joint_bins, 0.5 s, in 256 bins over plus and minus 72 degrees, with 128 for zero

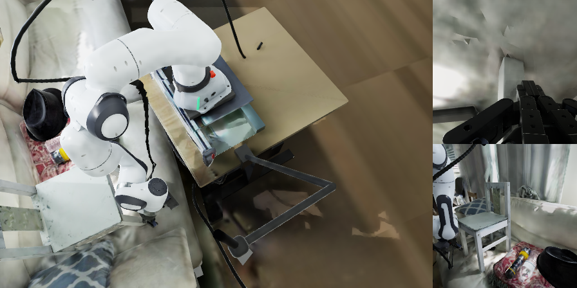R joints 12 79 15 -100 -136 152 138, 406 256 32, 35 0 -94, -14 99 -6, 0. Camera 243 591 1358, -20 -34 -92, -86 51 0

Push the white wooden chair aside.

126 126 129 114 112 116 145 1
